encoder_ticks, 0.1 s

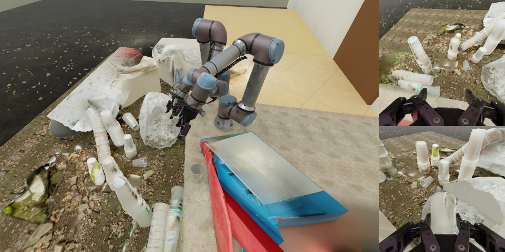R joints -25 -108 -137 10 73 203, 412 189 236, 48 36 -80, 60 -80 0, 60. L joints 135 -102 115 -128 -101 -145, 289 599 486, 43 17 -89, 16 -98 -11, 88. Camera 192 1258 1171, 5 -72 -69, -100 -6 0
1759,816,484,2161,2882,4357,60,3587,884,3356,587,898,403,88

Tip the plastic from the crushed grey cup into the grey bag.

1754,814,497,2127,2892,4358,20,3587,884,3356,587,898,403,87
